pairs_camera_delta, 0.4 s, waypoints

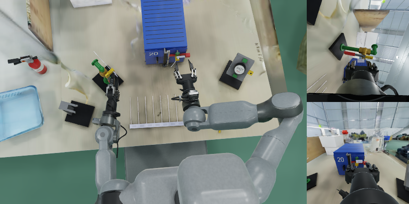R 137 -186 1380, -12 -84 52, 99 -13 2, 57. L -182 -117 1405, 8 -95 31, -16 -32 -94, 57. Camera 1492, 0 -20 -98

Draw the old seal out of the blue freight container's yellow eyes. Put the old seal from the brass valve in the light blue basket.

R: position x=-9 y=-21 z=+11 rotation rx=+0.0 ry=+2.1 rz=+0.6 grip=-1 | L: position x=+2 y=-16 z=+5 rotation rx=-0.1 ry=-0.3 rz=+0.3 grip=-1
